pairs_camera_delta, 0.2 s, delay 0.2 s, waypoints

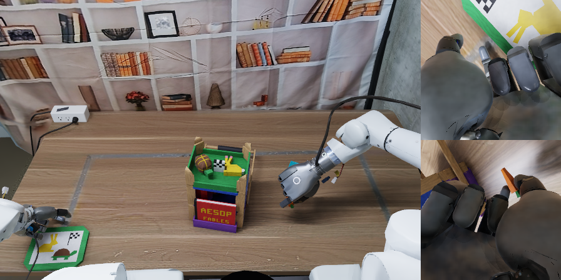R 248 194 1093, -4 46 88, 99 -12 11, 12, tips -55 -154 228, -55 -174 228, -28 -136 138, -7 -141 132, 7 -152 120. L -452 243 1098, 69 36 63, -72 40 56, 31, tips -65 147 221, -64 186 220, -32 148 126, -15 158 120, 5 162 111. Camera 963, -1 -73 -68

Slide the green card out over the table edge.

R: position x=-3 y=-58 z=-46 rotation rx=+0.7 ry=-0.6 rz=-0.2 grip=-5 thumb thumb_x=+0 thumb_y=+0 thumb_z=+0 index index_x=+0 index_y=+0 index_z=+0 middle middle_x=+0 middle_y=+0 middle_z=+0 | L: position x=+2 y=+2 z=+3 rotation rx=+0.3 ry=+0.4 rz=+0.1 grip=+3 index index_x=+0 index_y=+0 index_z=+0 middle middle_x=+0 middle_y=+0 middle_z=+0 ring ring_x=+0 ring_y=+0 ring_z=+0
